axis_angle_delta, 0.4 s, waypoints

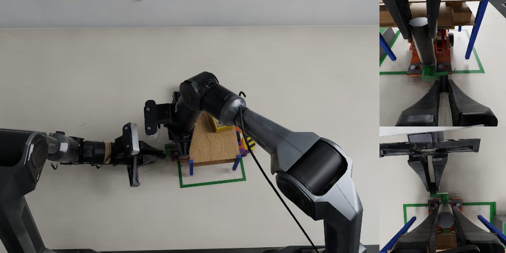R 309 38 104, -3 28 -96, 100 9 -1, 22. L 280 80 37, 10 -87 -49, -99 -11 0, 13. Camera 3 3 850, 41 -1 -91, -2 -100 0

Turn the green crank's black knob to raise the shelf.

right position: 0.1 -0.1 -0.3; rotation: -0.68 -0.48 0.55 0.5; gripper: 0.0
left position: 0.1 -0.3 0.0; rotation: -0.70 -0.16 -0.70 0.6; gripper: 0.0
